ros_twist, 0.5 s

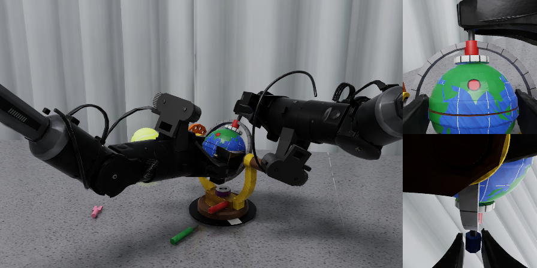R 457 -57 174, 72 69 -9, -57 66 50, 13. L 426 -19 113, 78 -61 -15, -63 -78 -5, 73. Camera -311 -83 391, 94 12 -32, 13 -99 0

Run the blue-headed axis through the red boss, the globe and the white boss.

right_twist: {linear: {x: -0.001, y: -0.001, z: 0.000}, angular: {x: 0.00, y: 0.00, z: 0.00}}
right_gripper: {position: 0.011}
left_twist: {linear: {x: 0.000, y: 0.000, z: 0.000}, angular: {x: 0.00, y: 0.00, z: 0.00}}
left_gripper: {position: 0.071}
